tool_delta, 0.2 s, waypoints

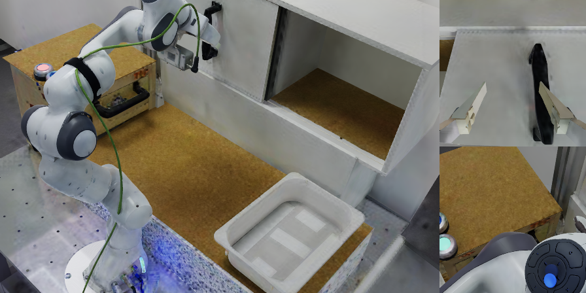R 10 814 1461, 48 70 53, -74 0 67, 79. Camera 1267, 4 66 75, 100 -6 0

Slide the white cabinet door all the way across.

R500500499501502499501
